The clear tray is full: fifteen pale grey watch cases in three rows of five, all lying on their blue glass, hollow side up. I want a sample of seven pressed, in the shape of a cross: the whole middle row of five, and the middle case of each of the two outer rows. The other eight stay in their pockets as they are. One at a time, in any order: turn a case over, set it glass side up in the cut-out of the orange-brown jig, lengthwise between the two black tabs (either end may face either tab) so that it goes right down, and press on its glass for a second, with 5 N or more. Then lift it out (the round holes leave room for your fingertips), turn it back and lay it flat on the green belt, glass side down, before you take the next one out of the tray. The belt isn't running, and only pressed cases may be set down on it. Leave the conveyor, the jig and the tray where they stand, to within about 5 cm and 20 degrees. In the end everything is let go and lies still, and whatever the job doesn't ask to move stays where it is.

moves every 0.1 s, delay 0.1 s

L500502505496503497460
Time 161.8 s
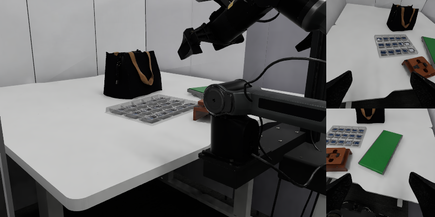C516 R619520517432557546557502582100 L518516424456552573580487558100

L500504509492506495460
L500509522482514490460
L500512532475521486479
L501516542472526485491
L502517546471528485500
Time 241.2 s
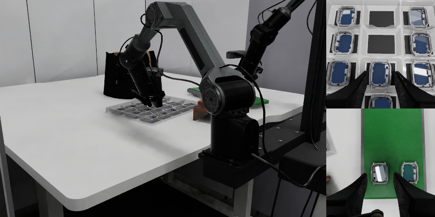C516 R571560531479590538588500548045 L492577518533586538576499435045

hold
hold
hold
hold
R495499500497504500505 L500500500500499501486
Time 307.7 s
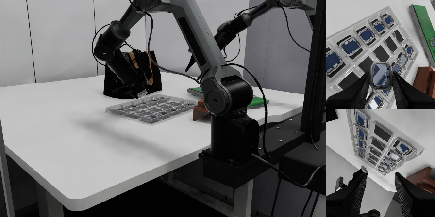C516 R522547534432560458574554459049 L482558505544570556578440514037

R445493481469507518500 L519478514490465460500
R459498485480505512500 L520478515490467459500
R472501486489502507500 L521479516490469458500
R487502492495501502500 L522480517489470457500
R495502497 L523480518488471456500
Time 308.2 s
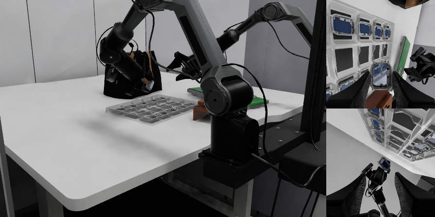C516 R506546529421536451561552440049 L489552511548554569513418556037

R499503500 L523480519488473456500
R499504501 L523481520488474456500
R499504501 L524483523488475456500
R500503500 L525486526487476456500
L521491524491484469500
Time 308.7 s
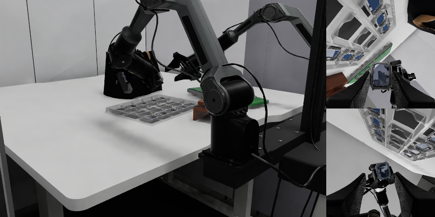C516 R506546529421536451561551439049 L497548518549541577453439563037

L517496520495491482500
L510500512498496492500
L505499507500498497500
L502497504
L502496503
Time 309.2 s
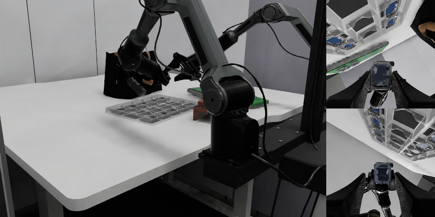C516 R506546529421536451561551439049 L501548523549538579439451562037

L503497502
L503497502
L502497502
L502498501
hold
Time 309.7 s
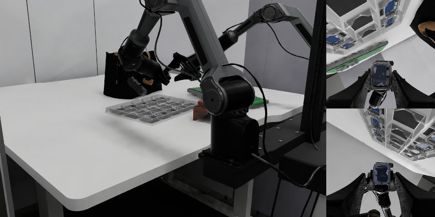C516 R506546529421536451561551439049 L501548523549537579438451561037

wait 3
R495502496499499500500
R491504492
R487505490
R485504490
R487502494
R489501498
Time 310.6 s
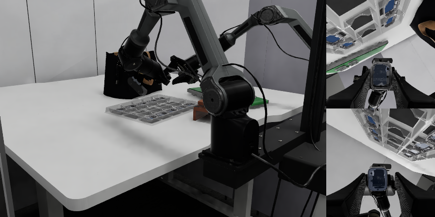C516 R503549525422535448562549439049 L501547523549537579438451561037

R492499501
R494499502
R496498502
R497498502
R497498502
R497498502
R497498502500500501482
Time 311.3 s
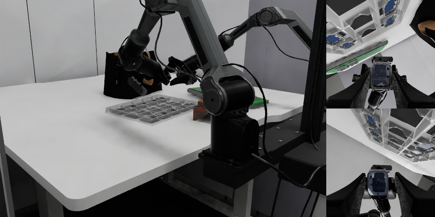C516 R501549525422535449562549439049 L501547523549537579438451561037

R498499501500500501482
R499500501500500501490
R500500500500500500495
R500500500500500500495
R500500500500500500495
R500500500500500500505
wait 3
L500500500500500500514
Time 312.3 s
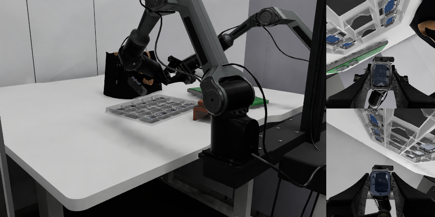C516 R501549525421535450561550439036 L501547523549537579438450561037

L500500500500500500509
L500500500500500500505
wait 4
R504499502 L498498496
R507497504 L496497493
R523494505506496501500 L493493484500502505500
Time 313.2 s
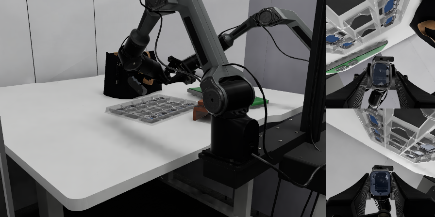C516 R501549525421535449561550439036 L501547523549537579439450561046

R537489504511492502500 L491490475501505509500
R551488496524483506500 L496491475503511524500
R559490487533475508500 L504493479505517536500
R558493478539469510500 L512497486507521544500
R554495474540466512500 L516501491507523547500
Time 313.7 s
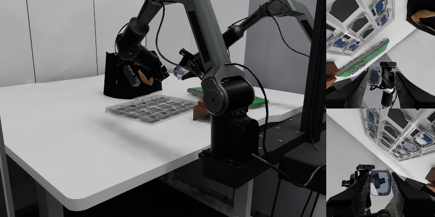C516 R518544523429546446567568471036 L501541516547547575467431564046

R548498473539464513500 L518503493508525547500
R543500472538462513500 L517503494508525547500
R538501471537460514500 L516502494508526547500
R536501472536459514500 L514501493508527547500
R532502473535458514500 L510500493507523539500
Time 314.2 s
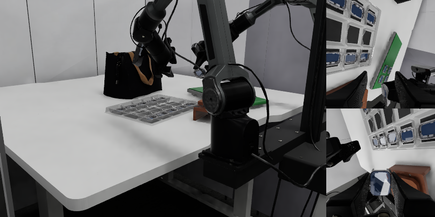C516 R532542513447564444549577541036 L509540513538564567537423552046

R530503474534458514500 L506500493506519532500
R527504475532457514500 L501502495503511520500
R524504476531457515500 L498503497501506511500
R520505477530456515500 L497504499500502505500
R518506478530456515500 L497503500500501503500
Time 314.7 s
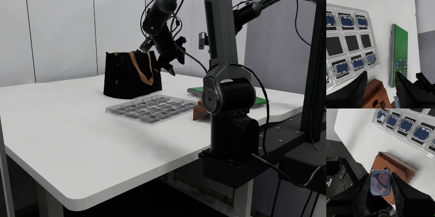C516 R541542501465578449496554584036 L512539511534569565563433539046

R514508479529455515500 L497503500
R510508481529455516500 L497503500
R506511482528455516500 L497503500
R502511483527454517500 L498503500
R498518487522462514500 L499502500
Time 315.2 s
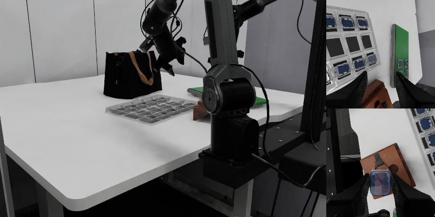C516 R546546491478589460435517574036 L511539512533569565564434538046

R496525491518469512500 L499502500
R495527497511482507500
R498526501507491503500
R501518503504496501500
R502510504
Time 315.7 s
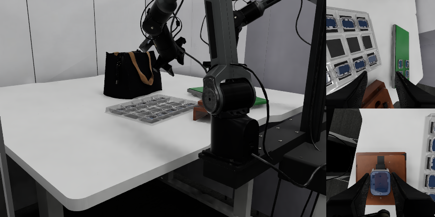C516 R544553488478592467417500556036 L511539512532569565565434538046

R502506504
R502505503
R502505503
R502505503
R501504503
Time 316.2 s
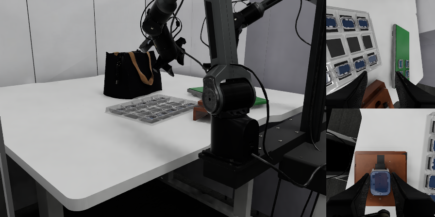C516 R545554488478592468417499555036 L511540512532569564565434538046

R501502502
hold
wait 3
R500505500502501499500
R500510499504501497500
R500514498503502497500
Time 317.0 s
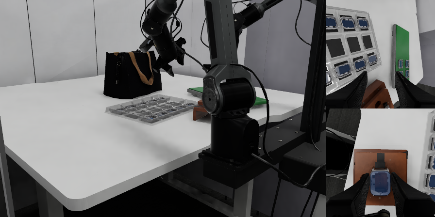C516 R545556488479593470416499554036 L511540512532569564565434538046

R500515499502502498500
R498510499
R499507499
R500504498
R500503498
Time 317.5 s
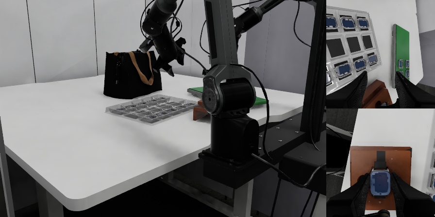C516 R545560489480594473416498555036 L511540512532569564565434538046

R500503498
R500503499
R500503498
R500502499
R500502499
R500502499
R500502498
R500502499499500500514
R500502499499500500510
R500494500499501500505
R500485501
R500482502
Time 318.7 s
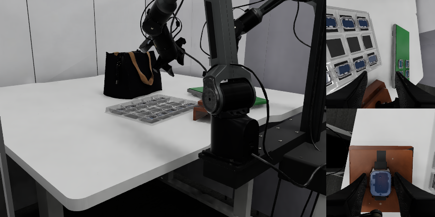C516 R545561488480594473417499555046 L511540512532569564565434538046

R499480502
R499484502
R499488502
R499495503500500500462
R499500503500500500462
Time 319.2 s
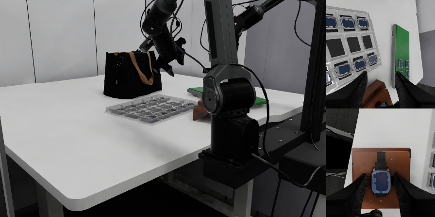C516 R545558488480594472417499556033 L511540512532569564565434538046

R499506502500500500476
R499512502500500500495
R500514502
R499514502
R499514502
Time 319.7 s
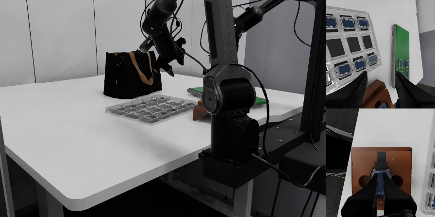C516 R545559488480594471417499556006 L511540512532569564565434538046

R499513503
R499513503
R499513503
R499513503
R499513503
R499513503
R499513503
R499513503
R499513503
R499513503
R499513503
R499513503
R499513503
R499513503
R499513503
R499513503
R499513503
R499513503
R499513503
R499508503
R499504503
R499494503
R499484503
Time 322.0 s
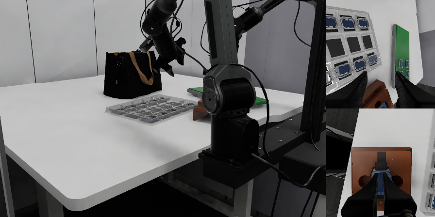C516 R545559488480593471417500556006 L511540512532569564565434538046

R498474511498509498500
R497464519495516497500
R496466528489530494540
R495472536484540492540
R494480536479546491531 L505502497500503504500
